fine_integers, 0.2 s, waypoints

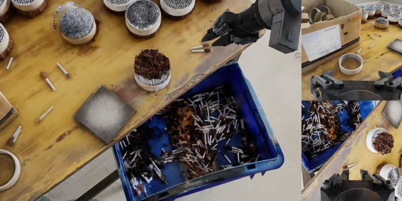R 507 -188 54, 26 43 -87, 40 77 50, 26. L 304 335 80, 79 -21 -57, -25 -97 0, 103. Camera 143 78 904, 31 -11 -95, -33 -95 0
50701,-18786,5406,7067,28104,7425,2647,30376,33549,7989,26646,-3371,13840,10320

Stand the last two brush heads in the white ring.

51135,-19745,4912,10022,27653,7998,2593,30376,33549,7989,26646,-3371,13840,10320
